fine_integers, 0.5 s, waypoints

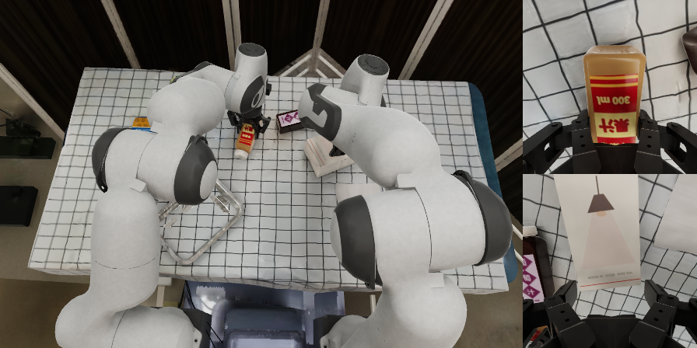R 534 -171 146, -4 14 -99, -95 -31 0, 76. L 612 68 35, -19 5 -98, -25 -97 -1, 43. Camera 5 -9 1133, 39 2 -92, 5 -100 -1
53381,-17056,14584,-24699,17847,1764,7564,61234,6820,3522,-30731,3820,3048,4286

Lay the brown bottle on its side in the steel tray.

53479,-17254,14366,-24926,17557,1767,7577,59718,7569,9941,-30745,3801,3066,269
